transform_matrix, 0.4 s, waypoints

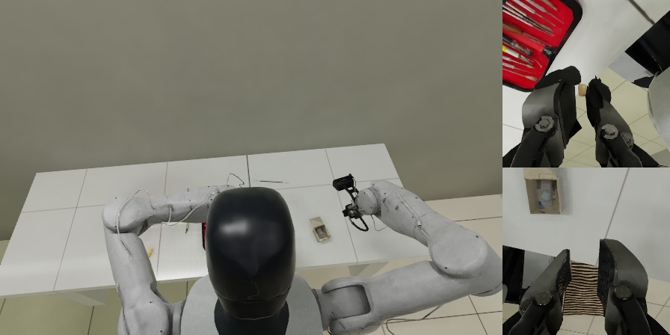R 348 -398 207, 27 7 -96, 26 -97 0, 21. L 323 27 165, -4 -4 -100, -78 -63 5, 5. Camera -101 -14 1234, 56 -2 -83, -9 -100 -3
right matrix: 0.929 0.255 0.269 0.348 0.245 -0.967 0.071 -0.398 0.278 0.000 -0.961 0.207; gripper: 0.021
left matrix: 0.630 -0.776 -0.037 0.323 -0.777 -0.628 -0.038 0.027 0.007 0.053 -0.999 0.165; gripper: 0.005

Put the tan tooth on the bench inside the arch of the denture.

right matrix: 0.929 0.255 0.268 0.348 0.246 -0.967 0.069 -0.398 0.277 0.001 -0.961 0.207; gripper: 0.020
left matrix: 0.829 -0.550 -0.104 0.339 -0.552 -0.834 0.011 0.181 -0.093 0.048 -0.995 0.151; gripper: 0.000
